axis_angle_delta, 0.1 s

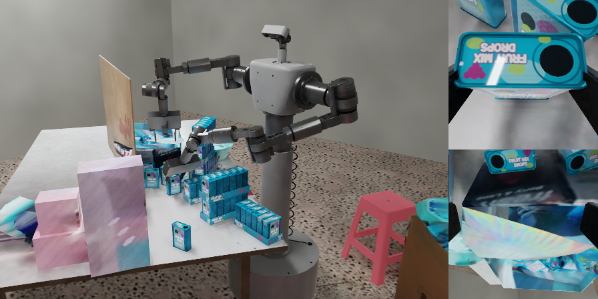R 449 -380 238, -19 -38 -90, 90 -43 -1, 94. L 492 -210 84, -1 -64 -77, -100 2 -1, 70. Camera 1334 1479 922, -53 -78 -34, -83 56 0

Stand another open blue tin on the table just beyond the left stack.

right position: 0.0 0.0 0.0
left rotation: 0.52 -0.45 -0.73 0.1; gripper: 6.3
